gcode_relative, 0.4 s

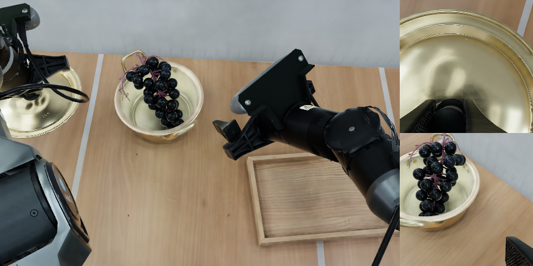R 325 9 169, 54 56 -63, 73 -69 1, 84. L 351 360 148, 30 11 -95, 36 -93 1, 22. Camera -1 47 707, 46 4 -89, 8 -100 0

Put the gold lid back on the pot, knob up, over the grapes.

T1 G91 G1 X-1.8 Y0.8 Z-0.2 A0.9 B1.1 C0.3 S84.6
T2 G91 G1 X0.0 Y0.0 Z0.0 A0.0 B0.0 C0.0 S11.5
